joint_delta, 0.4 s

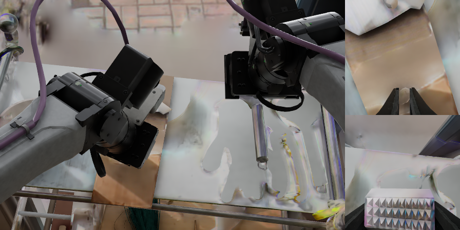R joints 17 115 109 -59 8 16, 472 -195 98, 45 -2 -89, -2 -100 1, 60. L joints -38 120 104 -50 -4 -9, 400 7 35, 35 -20 -91, -49 -87 0, 10. Camera -6 2 714, 56 -8 -82, -5 -100 6

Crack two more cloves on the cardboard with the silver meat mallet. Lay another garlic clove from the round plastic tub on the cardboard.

R500496500503497500480 L500511502499498499496
